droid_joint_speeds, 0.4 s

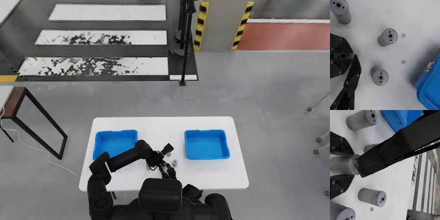R joints 10 -24 41 -104 -17 14 -19, 390 -17 39, 80 36 -47, 41 -91 0, 35. L joints -54 24 -72 -95 93 68 42, 397 -18 84, 22 -25 -94, -76 -66 0, 10. Camera -91 -1 1458, 56 -2 -83, -1 -100 1

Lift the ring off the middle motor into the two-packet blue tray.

[0.00, 0.00, 0.00, 0.00, 0.00, 0.00, 0.00, 0.74, 0.01, 0.02, -0.01, -0.01, -0.04, -0.02, -0.05, 0.81]
